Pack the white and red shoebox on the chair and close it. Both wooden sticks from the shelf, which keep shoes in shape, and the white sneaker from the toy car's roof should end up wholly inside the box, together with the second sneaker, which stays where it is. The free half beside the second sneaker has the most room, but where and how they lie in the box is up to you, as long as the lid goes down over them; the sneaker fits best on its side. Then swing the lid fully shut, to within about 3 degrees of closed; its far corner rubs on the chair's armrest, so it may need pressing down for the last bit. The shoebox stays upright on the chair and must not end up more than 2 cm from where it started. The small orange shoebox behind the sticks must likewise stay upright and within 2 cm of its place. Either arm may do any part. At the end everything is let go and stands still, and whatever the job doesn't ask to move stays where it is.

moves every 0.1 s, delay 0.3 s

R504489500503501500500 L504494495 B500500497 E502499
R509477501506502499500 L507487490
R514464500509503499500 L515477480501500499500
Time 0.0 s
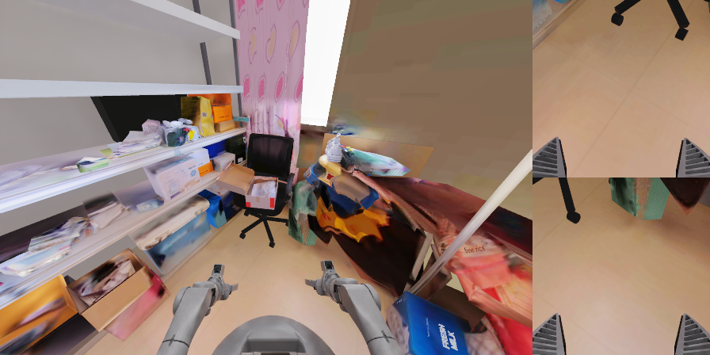C530 R565717347501587550600499501119e553612228 L444721343497588547600503501118e437612227 E500530

R517456500511503499500 L519469473
R520451499513504499500 L520469469501500499500
R520448499513504499500 L518471470501500499500
R519450498512504499500 L517472471501500500500
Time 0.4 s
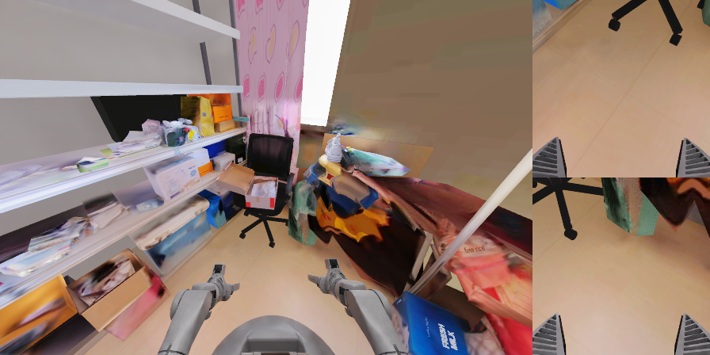C530 R569706348503581558600498498119e553611221 L449713339498587549600502501118e438611221 E500530

R518452499512504499500 L517472472501500500500
R518450499513504499500 L514476475
R520448499514504499500 L511480478501500500500
R520450497513504499500 L508486484
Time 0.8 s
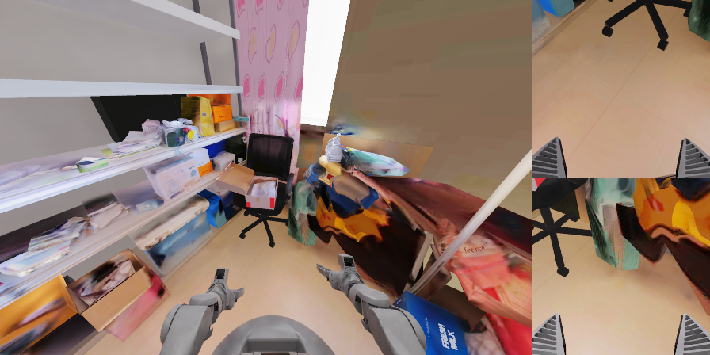C530 R577685349508569572600497492119e552607209 L457700329499586552600501500118e442608208 E500530

R519454495512503499500 L505490488
R520456494512503499500 L503492493
R521457492512503499500 L502495493
R523456489512504500500 L501498495
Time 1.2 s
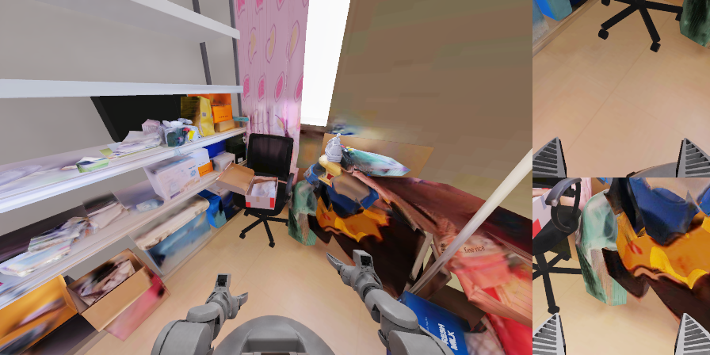C530 R585664350513554583599497486119e551602199 L462692322500585553600500500118e444605200 E500530

R525455487512504500500 L500500497
R525458485506504500500e507488482
R525462484499504501500e512492486
R525464483496503500500
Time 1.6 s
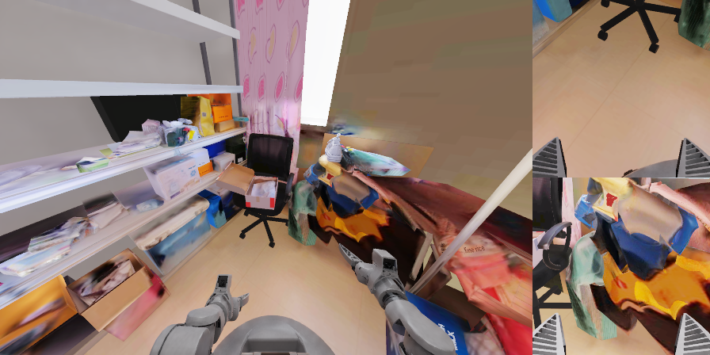C530 R595645347518538590598499481119e550597191 L463690320500585553600500500118e445604198 E500530

R525465482497503501500
R527465478497503502500
R529465475496503502500
R528468474496503501500e515503501
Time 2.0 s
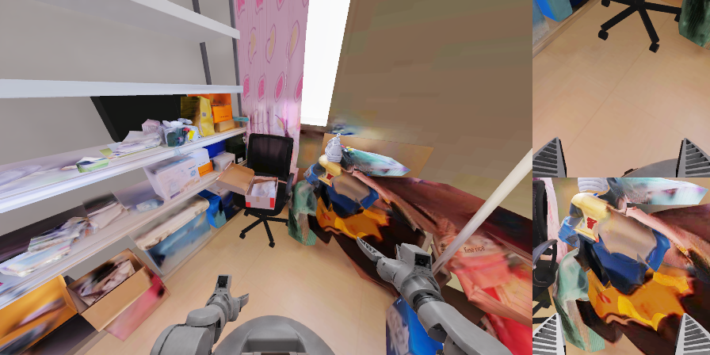C530 R605631341523537590597500475119e553594186 L463690320499585553600500500118e445604198 E500530

R526469476497503501500e519506504
R527470476497503501500
R527470477497503502500
R528468477497503502500
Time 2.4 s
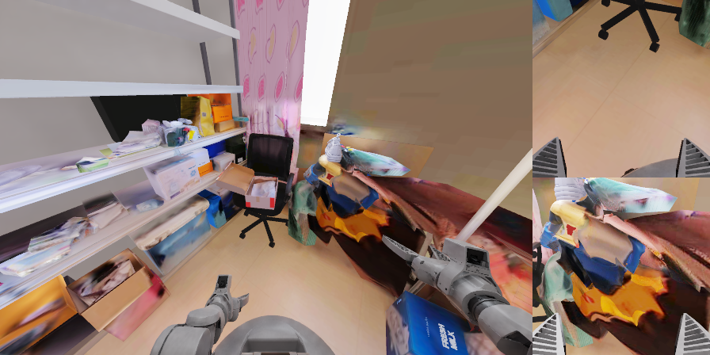C530 R620615330527543586595500470119e557596187 L463690320499585553600501500118e445604198 E500530

R529465477497503501500e555510524
R528465479498503501500e562497514
R533467475497503501500
R534466474496503500500
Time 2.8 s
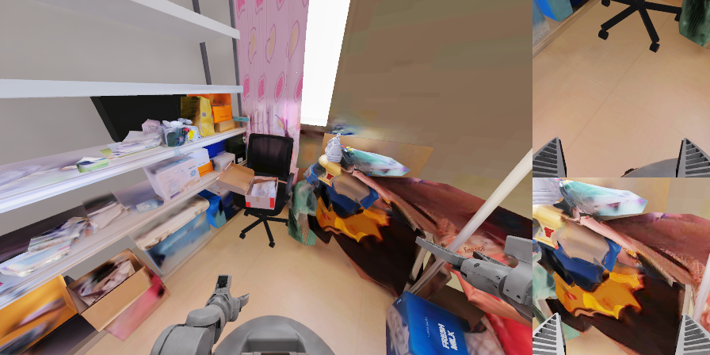C530 R633602318531548582593501464119e570600194 L463690320499585553600501500118e445604198 E500530

R536466473496504500500e547447463
R535470473495504501500e533439454
R534472472495504501500
R529476476496503500500
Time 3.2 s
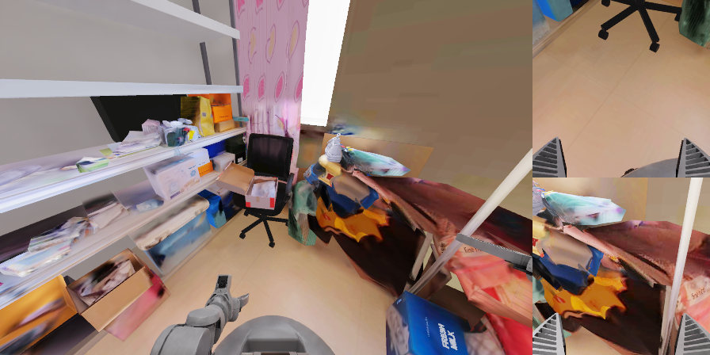C530 R646587308534551579591501460119e592593194 L463690320499585553600501500118e445604198 E500530

R523479481497502501500e509453474
R514487487497501501500e502456473
R512492489497501501500
R508494492
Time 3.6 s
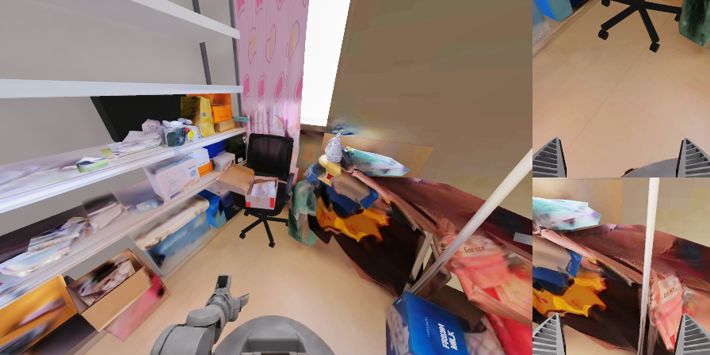C530 R658577299538555575589500455119e602575182 L463690320499585553600501500118e445604198 E500530

R504495496e494477486
R501499498e493481487
R503501497
hold
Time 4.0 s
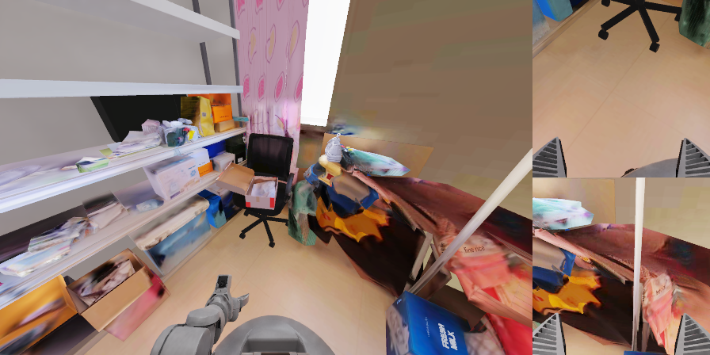C530 R664572294538557573589500454119e604563175 L463690320499585553600501500118e445604198 E500530

hold
hold
B505501501
B510502503
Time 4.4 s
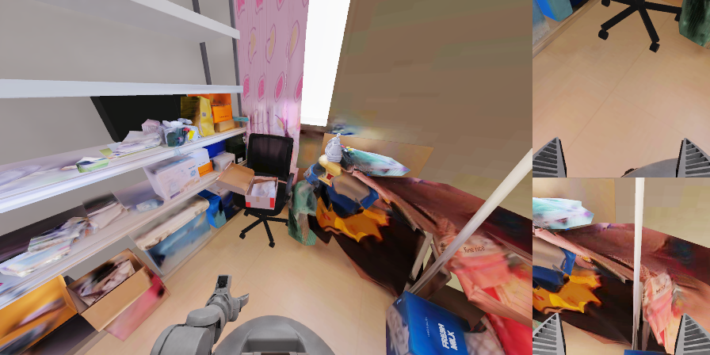C530 R664571294538558573589500454119e602558172 L463690320499585553600501500118e445604198 E500530

B515503503
B519504504
B520504504
B521505505
B521505505
B521506505
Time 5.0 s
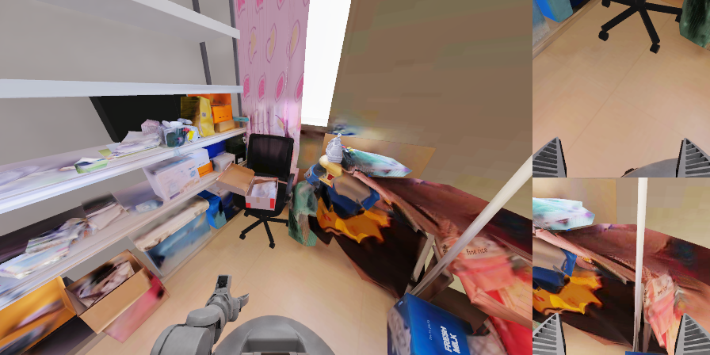C530 R665568296538558572589500453119e603554174 L464686323500585553600501500118e446600201 E500530

B521506505
B521506505
B521506505
B521506504
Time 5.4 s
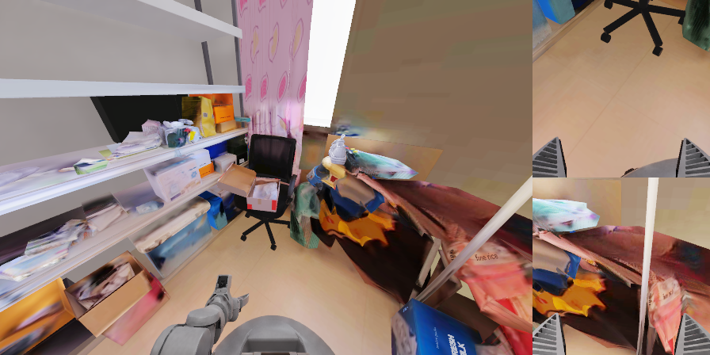C531 R664571291539558572588500452119e599557171 L463689322500585553600501498118e443603200 E500530

B522506504
B522505505
B522505505
B521505505
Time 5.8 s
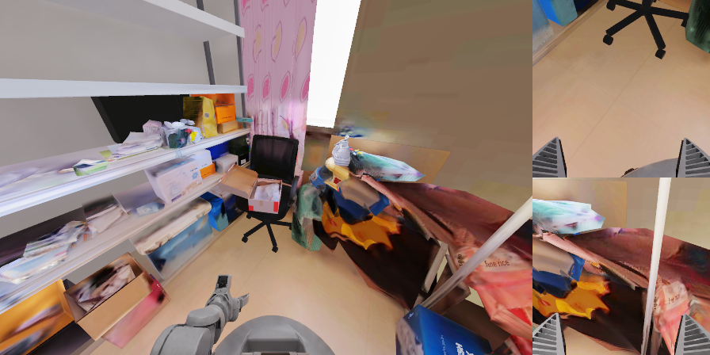C530 R669571300538558572588500453119e606558179 L468690328500585553600501499118e450603206 E500530

B521506505
B521506505
B521506505
B521506505
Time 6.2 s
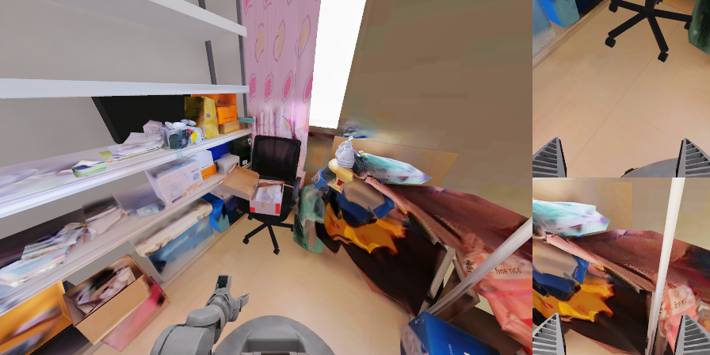C531 R663572291538558572588500453119e600559170 L462691319500585553600501499118e444604197 E500530

B521506505
B521505505
B521505504
B522505504
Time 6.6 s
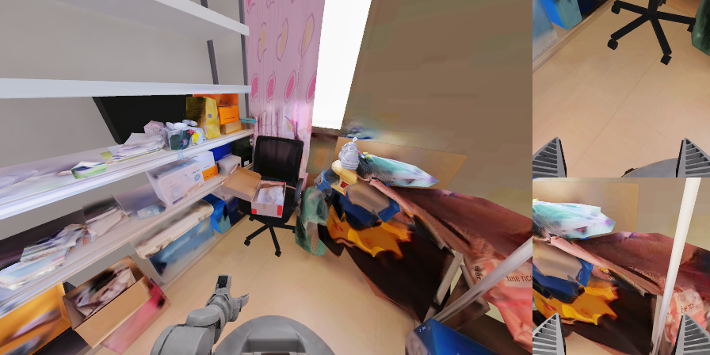C530 R665570296538558572588500453119e602556175 L464688324500585553600501500118e446602202 E500530

B522506505
B522506505
B521506505
B521506505
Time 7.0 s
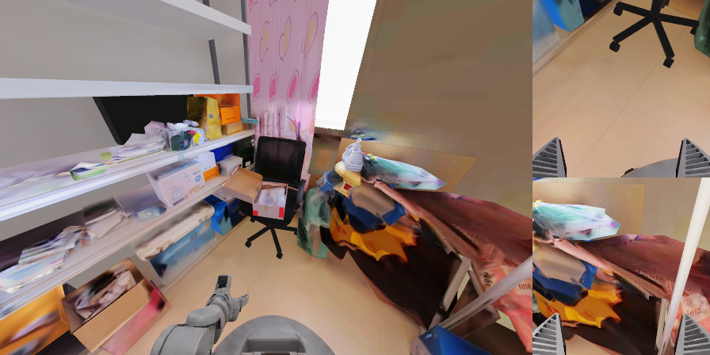C530 R669571295539558572588500453119e605558174 L468690324500585553600501499118e449604202 E500530

B521505505
B521505505
B521505505
B521506505
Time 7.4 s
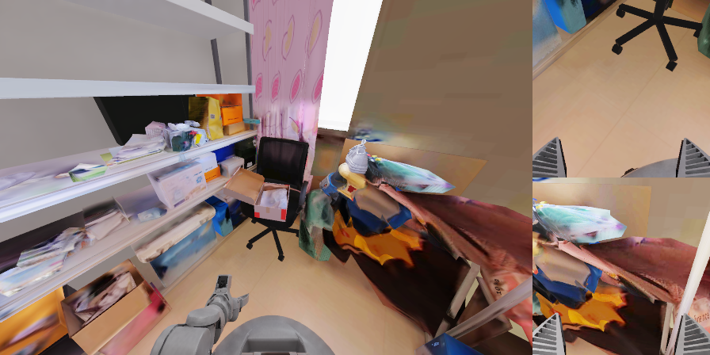C530 R665568295538558572589500454119e603554174 L464687322499585553600501500118e446600200 E500530

B521506505
B522506505
B522506504
B522505504
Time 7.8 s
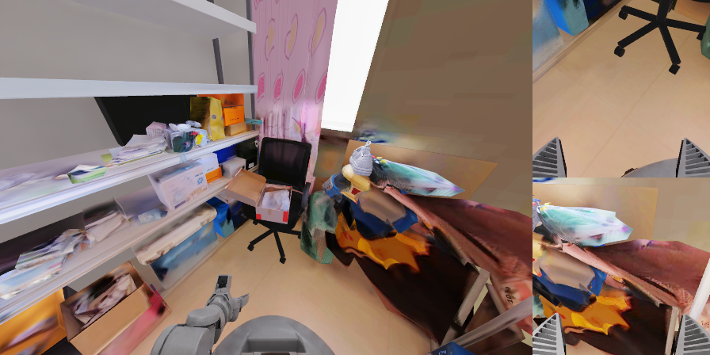C530 R666569297538558572589500454119e604555176 L465687324499585553600501500118e447601202 E500530

B522505505
B521505505
B521506505
B521506505
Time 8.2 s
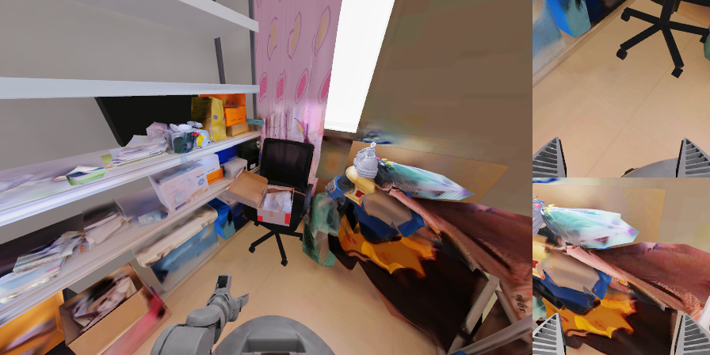C530 R664569294539558572588500452119e600556173 L463688324500585553600501499118e444601202 E500530

B521506505
B521506505
B521505505
B521505505
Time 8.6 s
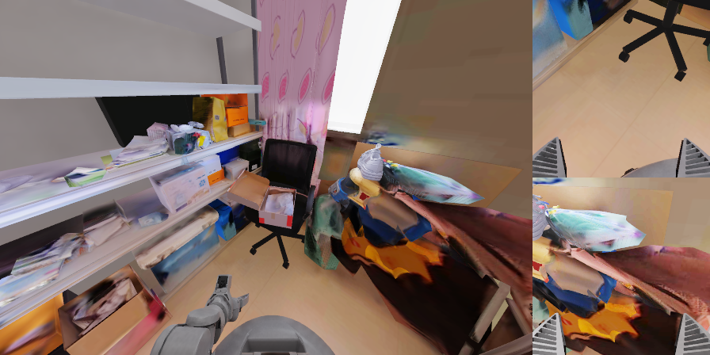C530 R664574297538558573589500454119e602560176 L462692323499585553600501500118e445606201 E500530

B521505505
B522505505
B522506504
B522506504
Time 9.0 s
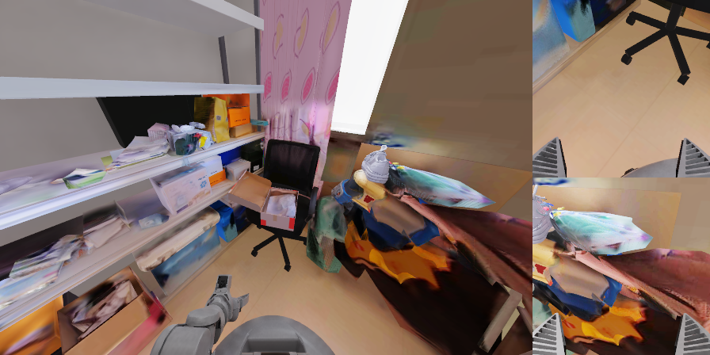C530 R663572297537558573589500455119e603558175 L462691320499585553600501502118e446604198 E500530

B522506505
B521506505
B521506505
B521505505
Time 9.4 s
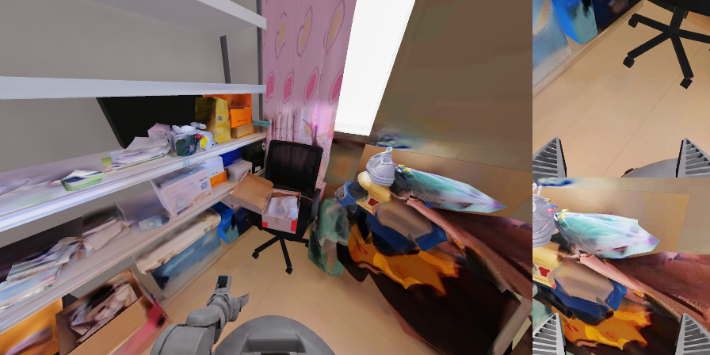C530 R668570299538558573589500454119e606556177 L467689325499585553600501500118e449602203 E500530

B521505505
B521505505
B521505505
B522506505
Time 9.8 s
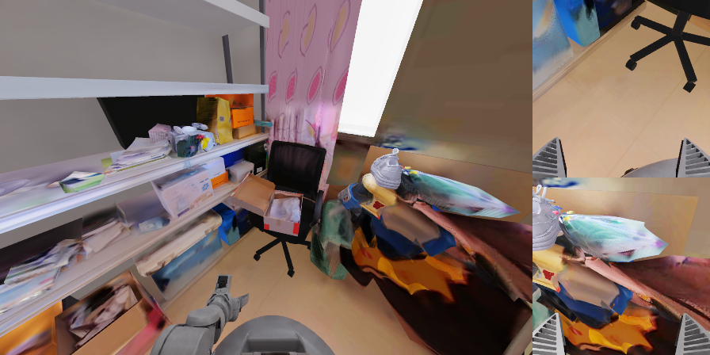C531 R664570294538558572588500453119e602556173 L463688321500585553600501500118e445602199 E500530

B522506505
B522506505
B522506505
B521505504
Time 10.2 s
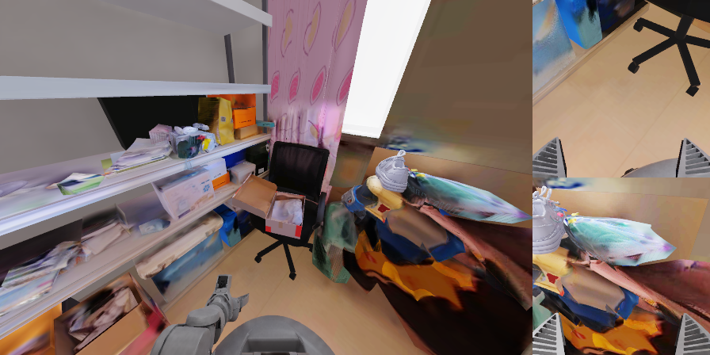C530 R663569296539558572588500453119e600556175 L463688325500585553600501499118e443601203 E500530

B521505504
B521505505
B521505505
B522506505
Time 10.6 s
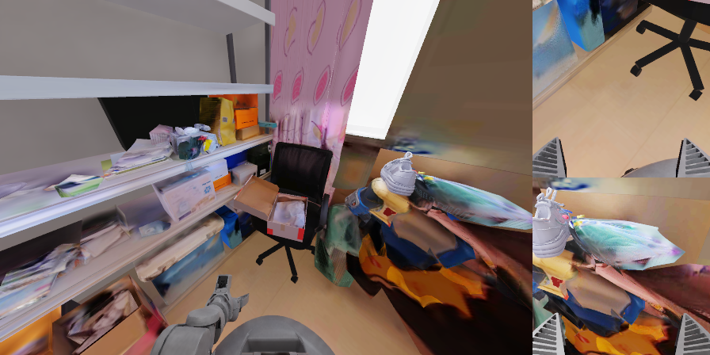C530 R664566297538558572589500454119e602553175 L463685324499585553600501500118e445599201 E500530

B522506505
B522506505
B522506505
B521505505
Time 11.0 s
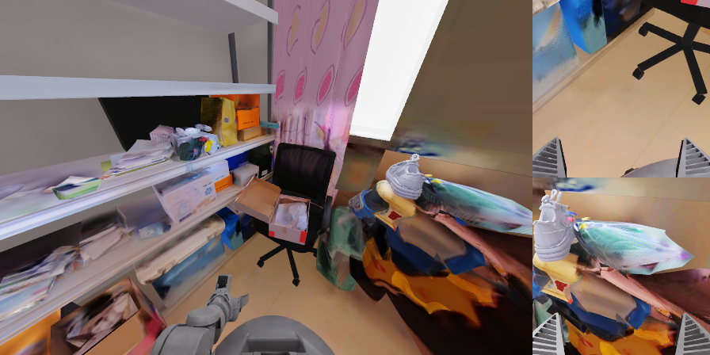C530 R663568296538558572589500453119e601555175 L462687324500585553600501500118e444600202 E500530

B521505504
B521505504
B521505505
B521506505
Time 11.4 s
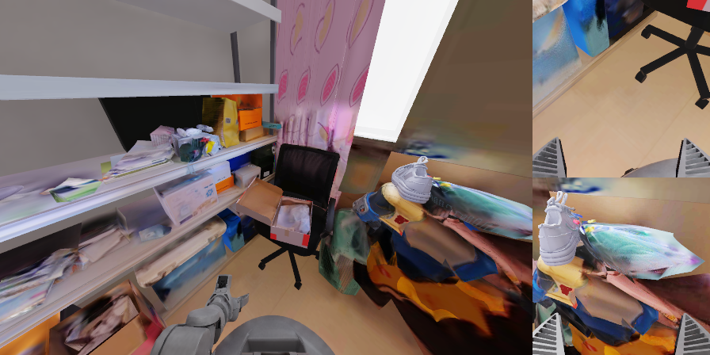C530 R666569294539558572588500452119e602555173 L465687323500585553600501499118e446601201 E500530

B522506505
B522506505
B522505505
B522505505
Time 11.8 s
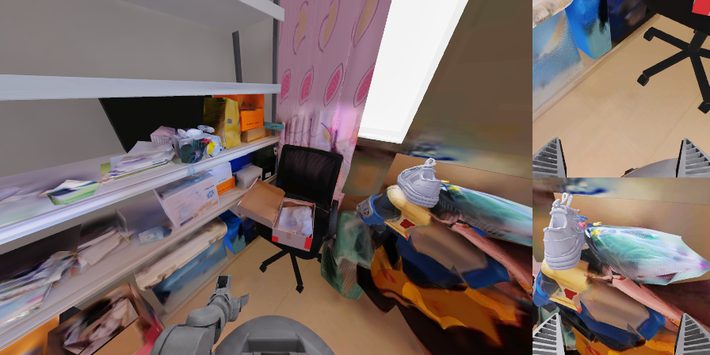C530 R666574293539558572588500453119e603560172 L465692322500585553600501499118e446606200 E500530

B521505505
B521505505
B521505504
B521506504
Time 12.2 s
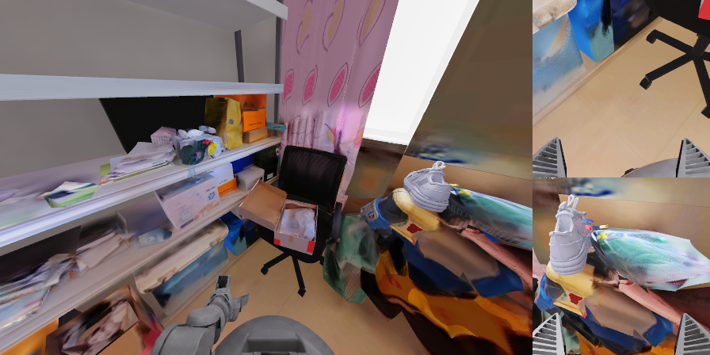C530 R665568294538558572588500453119e602554173 L464687322500585553600501500118e446600200 E500530

B522506505
B522506505
B522505505
B522505505
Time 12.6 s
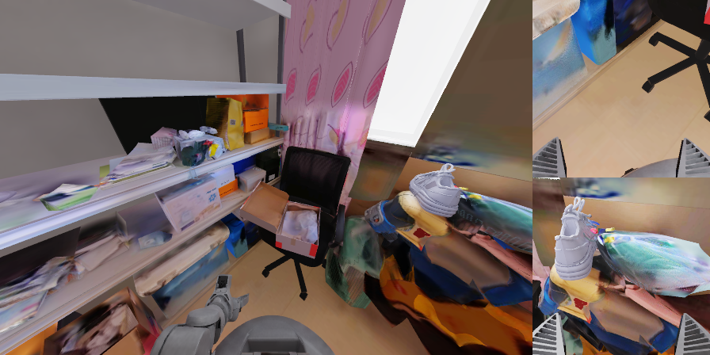C530 R668573294538558572588500453119e606559173 L467691321500585553600501500118e449605199 E500530

B521505505
B521505505
B521506505
B521506505
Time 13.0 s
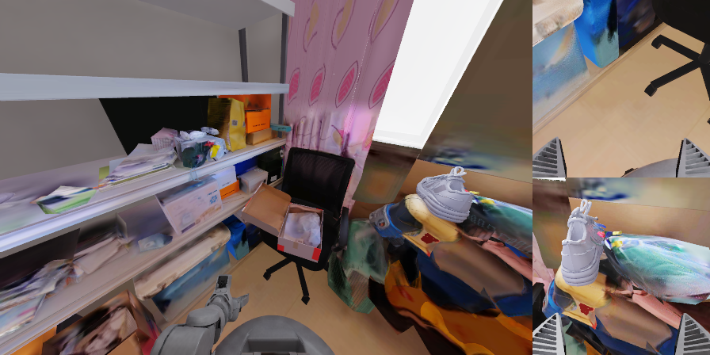C530 R661572290539558572588500452119e597559170 L461691320500585553600501498118e441605198 E500530

B522506504
B522505505
B522505505
B522505505
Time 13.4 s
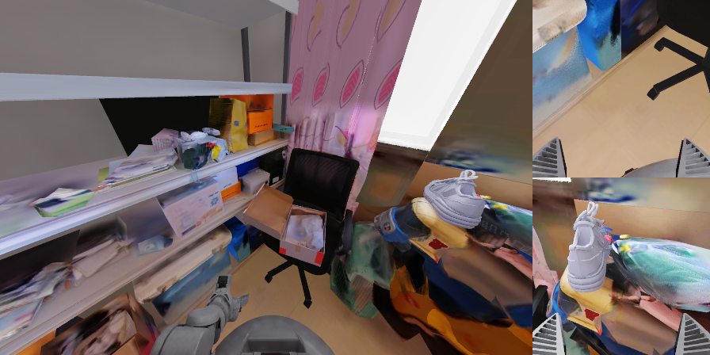C530 R665569298537558573589500454119e603555177 L463687324499585553600501501118e447601202 E500530

B521505505
B521505504
B521505504
B521505505
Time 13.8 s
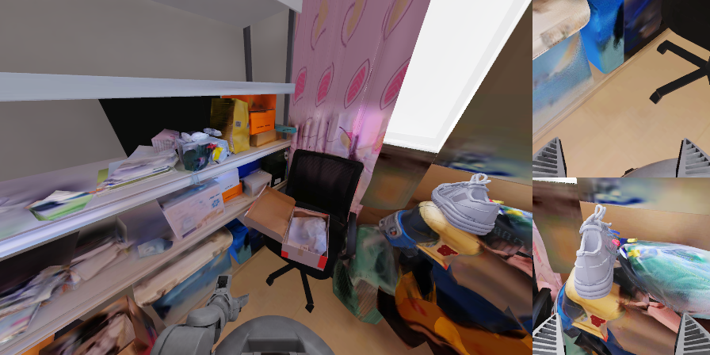C530 R664569296539558572588500453119e601555175 L464687325500585553600501499118e445601203 E500530

B522506505
B522506505
B522506505
B522505505
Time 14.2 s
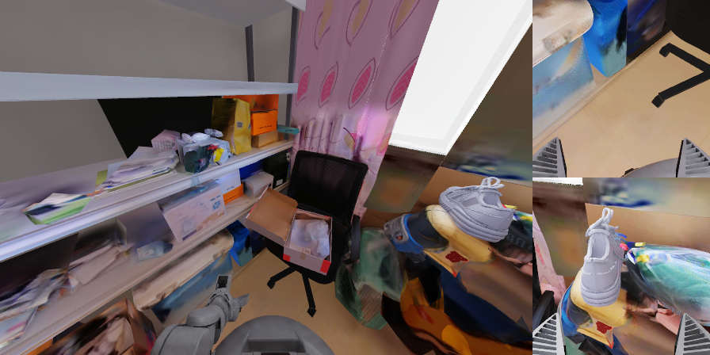C530 R664568295539558572588500453119e600554174 L463687324500585553600501499118e444600202 E500530

B522505505
B521505505
B517504503
B512503502
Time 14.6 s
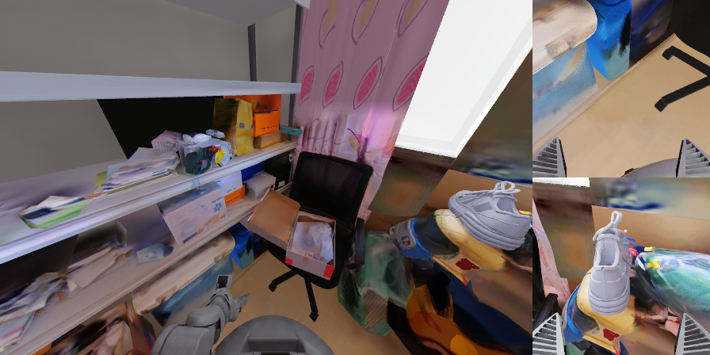C531 R659571294539558572588500452119e595557174 L459689324500585553600501498118e439603202 E500530

B507503501
hold
hold
hold
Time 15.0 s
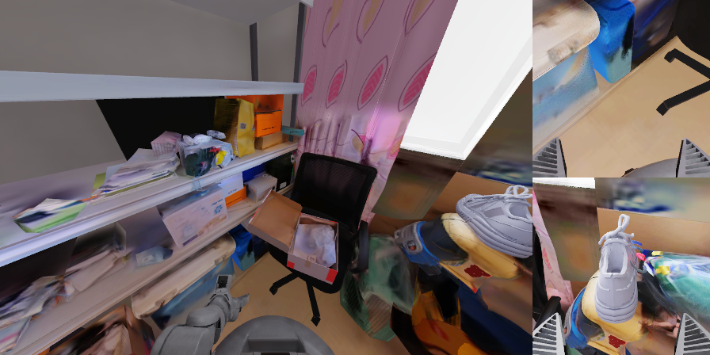C531 R666568297539558572588500453119e602554176 L465687326500585553600501499118e446600204 E500530

hold
R503505510
R507510520
R512515532e518494511
R514518540500499499500e523495517
R514518537
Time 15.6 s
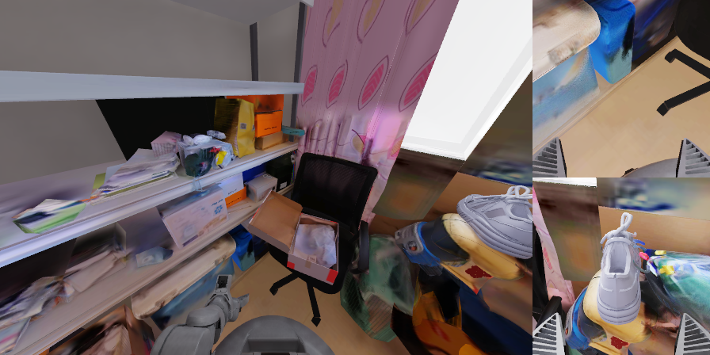C531 R666570297538558572589500453119e604556175 L465688323500585553600501500118e447601201 E500530

R513516533
R513514529
R513513526
R513514525
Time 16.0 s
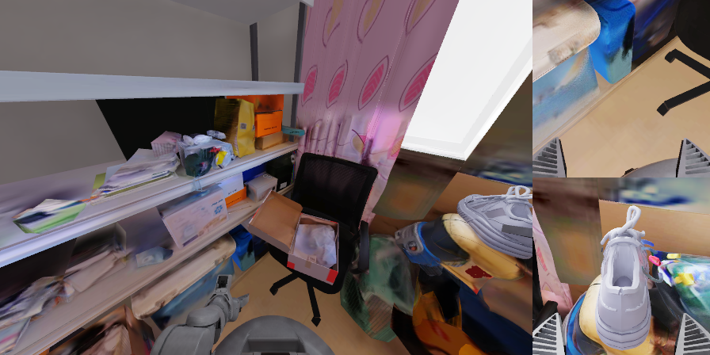C531 R671579311537558572589500454119e612555181 L465688323500585553600501500118e447601201 E500530

R513514525
R512511522
R511509520
R508506515
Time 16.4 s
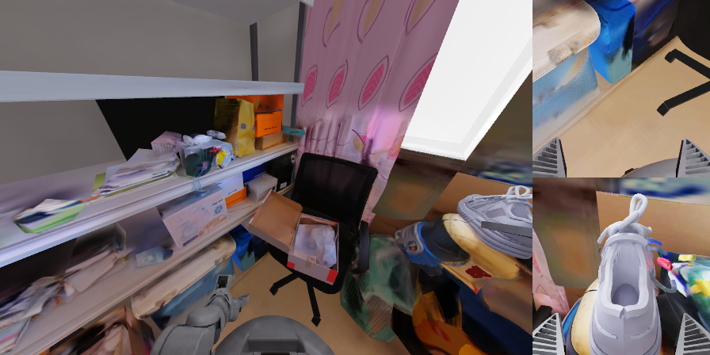C531 R676587322537558572589500454119e618558189 L465688323500585553600501500118e447601201 E500530

R506502510
R505501506
R503501505
R502500504
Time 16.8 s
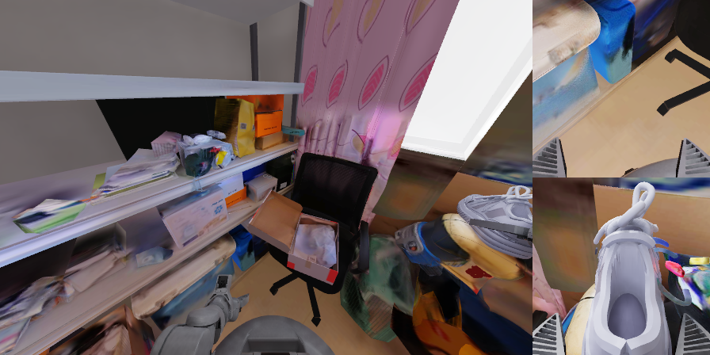C531 R679592329537558572589500454119e621559194 L465688323500585553600501500118e447601201 E500530

R502499502
R501498501
R501498501
R501498501
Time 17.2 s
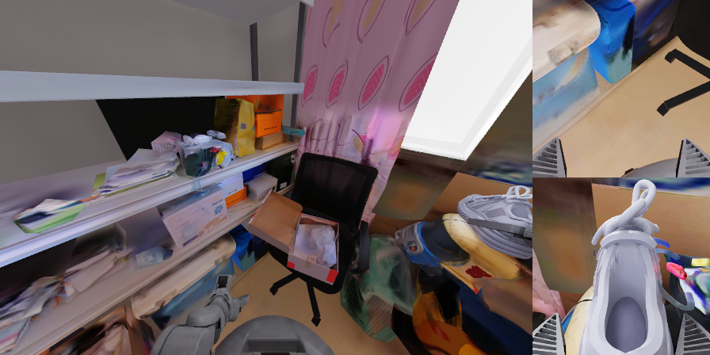C531 R680592330537558572589499454119e621559195 L465688323500585553600501500118e447601201 E500530

R501498501
R501498501
R501498501
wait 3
R500500500500500500460
R500500500500500500460
R500500500500500500460
R499501500500499500460
R499501500500499500460
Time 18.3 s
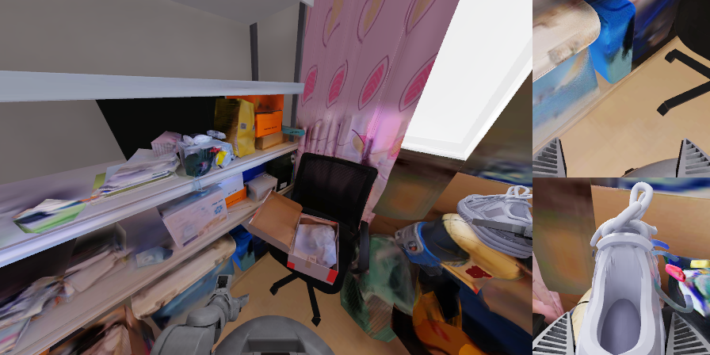C531 R681592330538558572589499454098e621559195 L465688323500585553600501500118e447601201 E500530

R499501500500500500460
hold
hold
hold
